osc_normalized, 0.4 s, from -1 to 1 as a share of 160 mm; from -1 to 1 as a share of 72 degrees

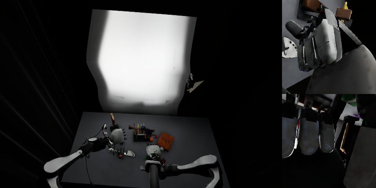R 358 -27 44, 3 50 -86, -100 3 -2, 17, tips 32 95 73, 33 52 79, 25 75 10, 40 75 -2, 55 74 -17. L 457 221 129, -1 -5 -100, 44 -90 4, 34, tips 34 -103 70, 35 -43 72, 16 -73 11, 30 -72 -4, 44 -72 -18. Camera -44 45 1166, 68 1 -73, 5 -100 3

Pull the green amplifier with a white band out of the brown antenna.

[-0.009, 0.012, -0.143, 0.004, 0.002, -0.009, 1.00, 0.000, 0.000, 0.000, 0.000, 0.000, 0.000, 0.000, 0.000, 0.000, 0.000, 0.000, 0.000, 0.000, 0.000, 0.000, -0.270, 0.246, -0.252, -0.043, -0.090, -0.409, 0.16, 0.000, 0.000, 0.000, 0.000, 0.000, 0.000, 0.000, 0.000, 0.000, 0.000, 0.000, 0.000, 0.000, 0.000, 0.000]
